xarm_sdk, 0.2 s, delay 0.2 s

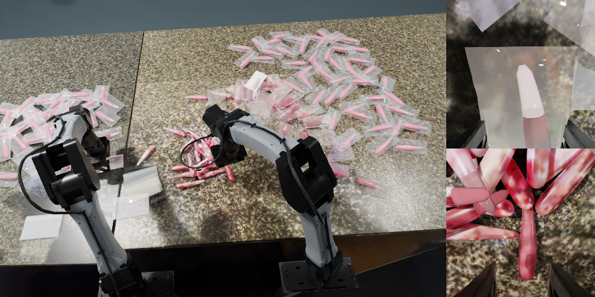R 354 -25 70, 9 7 -99, 28 -96 -4, 40. L 413 406 21, -1 -1 -100, 99 14 -1, 54. Camera -93 -4 871, 53 -1 -85, -7 -100 -3
right.set_servo_cartesian([353.5, -24.9, 70.1, -177.5, -6.4, 16.3])
right.set_gripper_position(347)
left.set_servo_cartesian([413.1, 406.1, 21.3, -179.2, 0.3, 98.3])
left.set_gripper_position(468)

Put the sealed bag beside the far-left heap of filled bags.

right.set_servo_cartesian([348.6, -27.6, 46.7, -178.6, -3.2, 15.9])
left.set_servo_cartesian([413.8, 406.2, 26.8, -179.9, 0.0, 98.3])
left.set_gripper_position(626)
